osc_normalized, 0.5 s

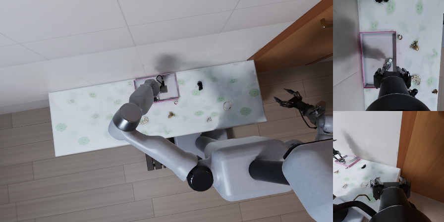R 288 -438 231, 71 33 -62, 40 -92 -3, 88. L 421 349 67, 0 1 -100, -100 1 0, 42. Camera 212 297 1284, 8 -2 -100, -17 -99 0

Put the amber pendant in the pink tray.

[0.000, 0.000, 0.000, 0.000, 0.000, 0.000, -1.00, -0.134, -0.076, 0.007, 0.007, -0.003, 0.126, 0.05]
